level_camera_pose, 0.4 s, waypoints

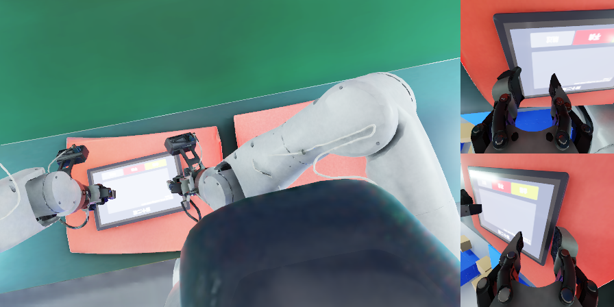R -135 909 68, -58 80 12, 78 52 34, 47. L -322 905 29, 12 99 3, 97 -12 22, 41. Camera 958, 0 99 15, 100 0 0
R466727267442580512578552534047 L419726257512599503597488522041

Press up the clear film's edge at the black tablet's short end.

R466727267442580512578552534046 L419726257512599503597488521041
